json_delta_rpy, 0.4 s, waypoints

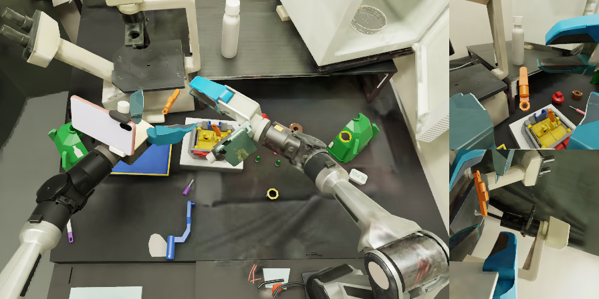R 443 -5 291, 65 76 -3, -20 21 96, 28. L 422 62 255, 74 -66 -14, -66 -75 2, 10. Camera -2 10 846, 45 -10 -89, -12 -99 5

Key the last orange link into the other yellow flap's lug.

{"right": {"position": {"x": -33.3, "y": -63.8, "z": 3.0}, "rotation": {"roll": 14.0, "pitch": 25.6, "yaw": -18.8}, "grip": 0.22}, "left": {"position": {"x": -41.4, "y": 41.1, "z": -32.1}, "rotation": {"roll": -24.6, "pitch": 22.2, "yaw": 10.2}, "grip": 0.00}}
